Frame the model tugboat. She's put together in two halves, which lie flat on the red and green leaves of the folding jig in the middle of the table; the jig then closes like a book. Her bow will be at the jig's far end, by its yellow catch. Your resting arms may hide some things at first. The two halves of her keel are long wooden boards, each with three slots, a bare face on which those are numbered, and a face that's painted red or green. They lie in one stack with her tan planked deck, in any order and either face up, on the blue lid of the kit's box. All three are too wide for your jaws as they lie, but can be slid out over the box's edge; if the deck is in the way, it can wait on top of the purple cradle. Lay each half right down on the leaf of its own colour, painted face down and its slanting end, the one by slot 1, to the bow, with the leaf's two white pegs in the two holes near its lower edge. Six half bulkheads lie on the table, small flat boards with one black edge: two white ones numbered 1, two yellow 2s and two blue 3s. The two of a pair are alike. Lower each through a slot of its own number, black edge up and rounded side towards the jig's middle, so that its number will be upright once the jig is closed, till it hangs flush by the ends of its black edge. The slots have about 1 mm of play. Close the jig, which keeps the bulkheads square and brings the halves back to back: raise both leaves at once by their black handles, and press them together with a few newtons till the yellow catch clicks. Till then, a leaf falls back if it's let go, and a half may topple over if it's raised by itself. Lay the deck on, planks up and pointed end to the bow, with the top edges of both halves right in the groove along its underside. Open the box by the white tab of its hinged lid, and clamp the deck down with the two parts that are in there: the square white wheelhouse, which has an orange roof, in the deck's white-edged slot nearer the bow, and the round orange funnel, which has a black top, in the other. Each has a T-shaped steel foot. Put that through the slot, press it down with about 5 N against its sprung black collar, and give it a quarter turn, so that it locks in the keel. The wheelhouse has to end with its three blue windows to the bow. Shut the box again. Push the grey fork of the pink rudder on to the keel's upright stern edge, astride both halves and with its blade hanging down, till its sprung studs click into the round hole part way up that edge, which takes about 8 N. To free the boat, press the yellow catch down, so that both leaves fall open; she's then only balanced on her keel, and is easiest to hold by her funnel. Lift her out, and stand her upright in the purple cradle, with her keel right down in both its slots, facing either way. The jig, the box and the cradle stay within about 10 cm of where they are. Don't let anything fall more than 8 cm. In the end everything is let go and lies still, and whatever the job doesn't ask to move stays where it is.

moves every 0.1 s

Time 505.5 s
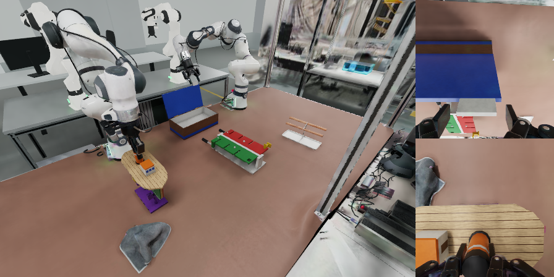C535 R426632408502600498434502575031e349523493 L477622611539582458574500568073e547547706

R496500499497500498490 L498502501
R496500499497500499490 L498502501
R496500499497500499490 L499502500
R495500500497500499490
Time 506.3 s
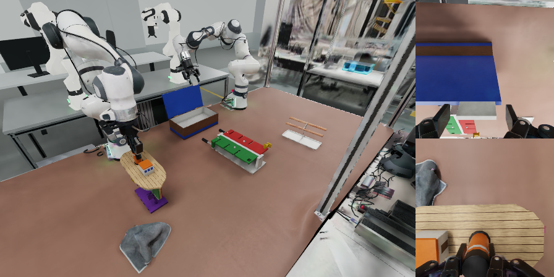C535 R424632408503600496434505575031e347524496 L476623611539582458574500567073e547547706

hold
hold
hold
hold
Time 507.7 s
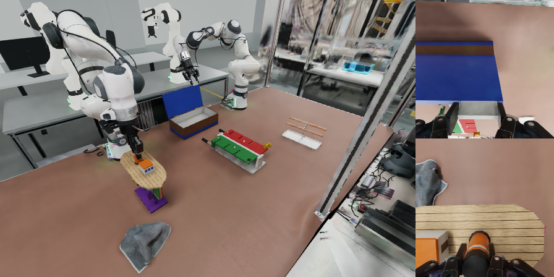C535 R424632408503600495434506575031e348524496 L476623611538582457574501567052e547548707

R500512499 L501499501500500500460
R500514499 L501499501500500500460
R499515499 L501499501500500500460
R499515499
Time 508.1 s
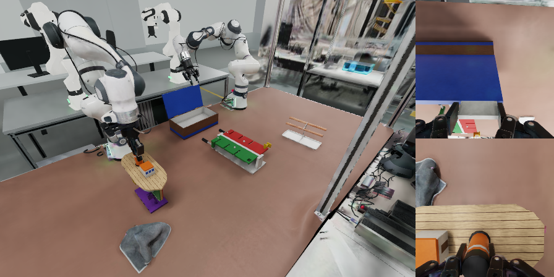C535 R425635408503600495434506575031e349524495 L476623611538582457574501567052e547548707

R499515499
R499515499
R499512499
R499508499
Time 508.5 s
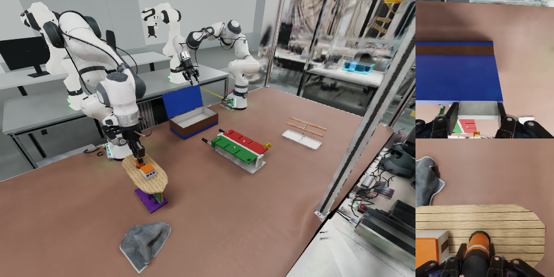C535 R425638408503600495434506574031e350523494 L476623611538582457574501567052e547548707

R498506499
R498506500
R498506500
R498506500
R498506500
R498506500
R498506500
R498506500
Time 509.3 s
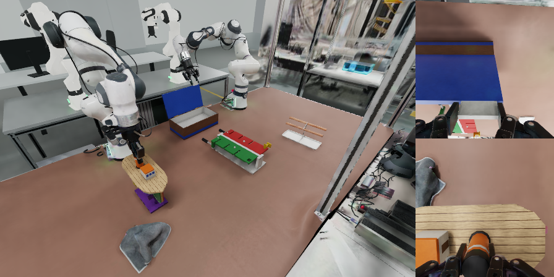C535 R425638408504600495434506575031e350523494 L476623611538582457574501567052e547548707

R499506501
R499506502
R499505502
R499505502
R500503502 L504498497503500503490
R500501501 L508497492506500505490
R500501502501500501524 L516495483512500511490
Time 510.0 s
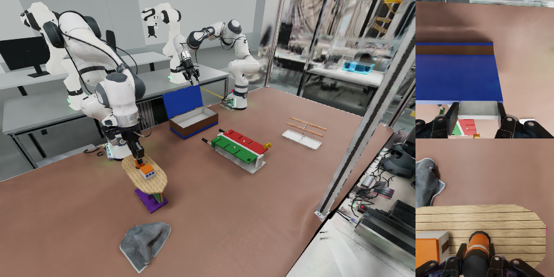C535 R425638408503600495434506575031e350523494 L477623610536584459574501567052e548547706

R500501502501500501524 L523494476516500515490
R500501502501500501524 L529496470520500518490
R500500502501500501514 L531498467522500519490
R500499502 L531502466523500520490
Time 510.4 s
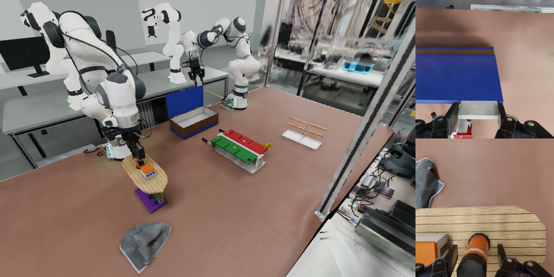C535 R424639408503600495434506575055e351523493 L486622601520595475575501567052e555541702

R501497501 L530505465523499520490
R501489501 L529509465523499520490e520462447
R501481501 L528512465523499520490e516464443
R500469502 L527516466524499519490
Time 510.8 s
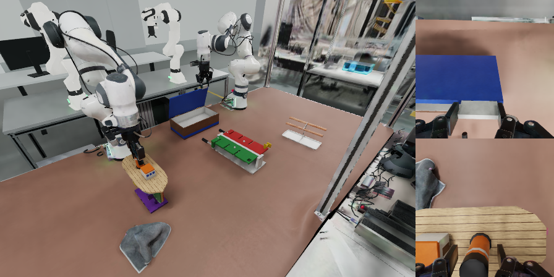C535 R425638407502600495434505575054e351523493 L496624591500600498575502566052e561531690

R500460503 L525519466524498519490
R500451505 L524524466524498519490
R500445507 L524527466524498519490
R500442509 L524533467524499519490
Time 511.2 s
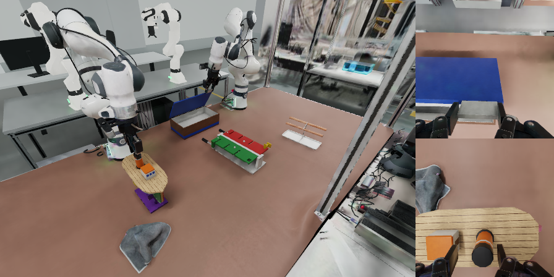C535 R424626405501600495435505575054e348524495 L503629583479596519574503567051e564524672

R500442511 L524536468525499519490
R500451512 L522540470526500519490
R501461512 L521543472527500519490
R502475513 L519547475527500519490
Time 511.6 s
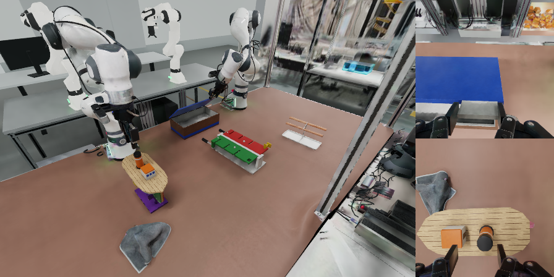C535 R424614405501600494435506575054e345525498 L510639575461584538574504568051e566521649

R502485513502499498500 L517549477527501520490
R503491513502499498500 L514549481526501519490
R502493513502499498500 L511548484525501519490
R502493513502499498500 L508543488522501516490
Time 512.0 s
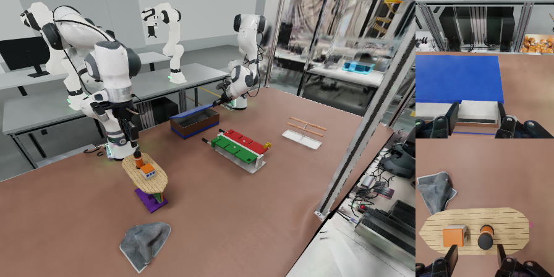C535 R424613405501600494435506575054e345526498 L514650570448566554573502568051e570526622

R502493513502499498500 L505538492519501514490
R503493513502499498500 L503533494517501513490
R502494510 L501530496516501512490
R501496506 L500529497515502512490
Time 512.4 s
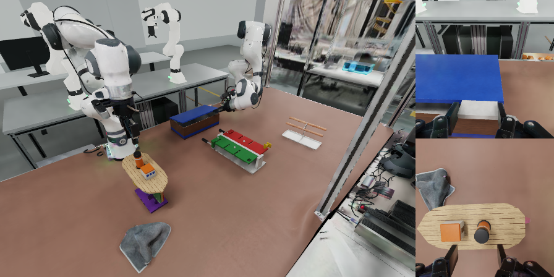C535 R425611408502600495435505575054e344526499 L516659568441552562573502568051e574535605

R500499502 L500530498515502512490
L499527499514502511490e527547451
R500503499 L499525499513502510490e528545456
R499503499 L498519500510502508490
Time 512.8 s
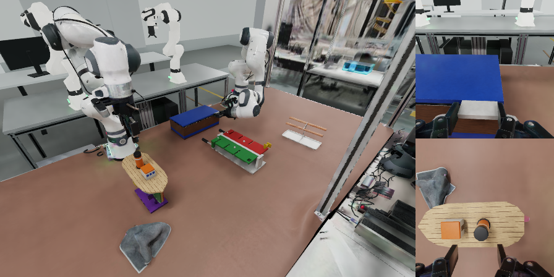C535 R425610408503600495434506575054e343527500 L516665568437540566573501569051e578543594

R499503499 L498513500507502505490
R499503499 L498508500505502503490
R499503499 L498505500503502502490
R499503499 L498503501503502502490
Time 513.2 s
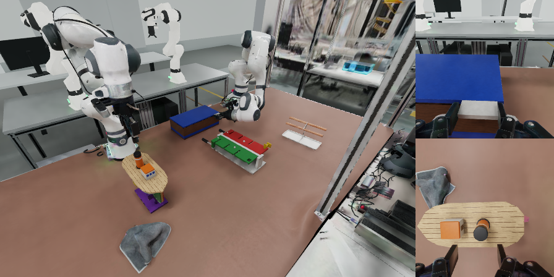C535 R425610408503600495434505575054e343527500 L516667567436536568573501569051e580547591

R500502498 L498503501503502502490
R500502498 L498503500503502501490
R500501498 L498503500
R500501498 L498502500
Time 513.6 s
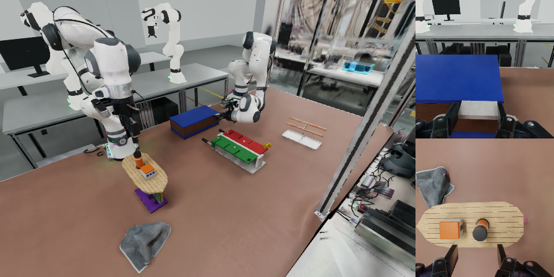C535 R424611409503600495434505575054e343527500 L516668567436534569573501568051e582549590

R500501498 L498500500
R500501498 L498500500
R501501498 L498500500
R501501498 L498500500
R501501498 L498500500
R501500498 L498500500
R501500498 L498500500
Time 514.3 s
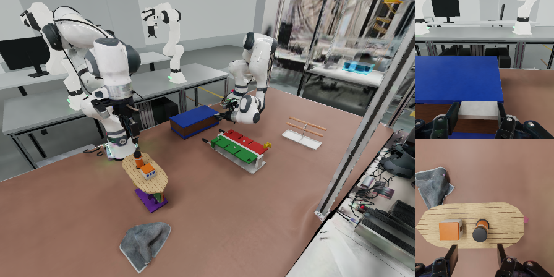C535 R424611408503600496434505575054e343526500 L516668568436533569574501568051e583550589

L498500500
L498500500
L498500500
L498500500
L498500500
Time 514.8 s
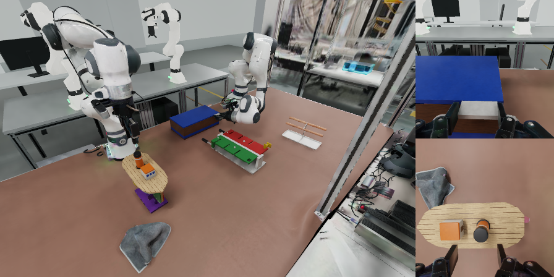C535 R424611408503600495434505575054e343526500 L516668568436533569574501568051e583550589

L499501501500500499521
L500501501500500499521
L500501501500500499521
L500501501500500499515
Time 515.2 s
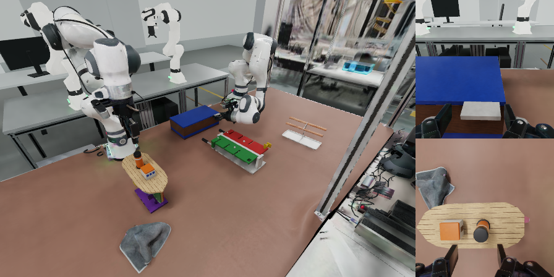C535 R424611408503600495434505575054e343526500 L516667567436533569574502567071e583550589

L502502503
L504503504
L509500499
L514497493
L521491485e514501502
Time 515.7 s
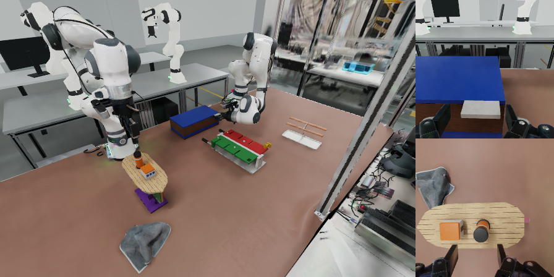C535 R424611408503600495434505575054e343526500 L517667566436533570574501567072e584550589

L525485478e517501502
L524475476
L520468477
L514471483
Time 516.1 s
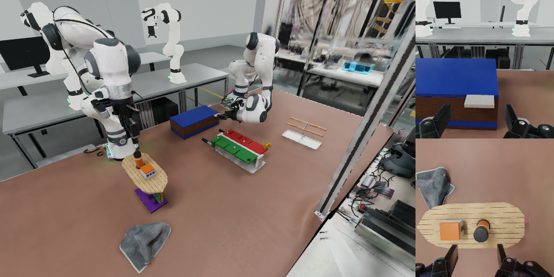C535 R424611408503600495434505575054e343526500 L524660559435532569573501568072e588550590

L509475489
L504483495
L502489500e502493507
L501493502e502493506
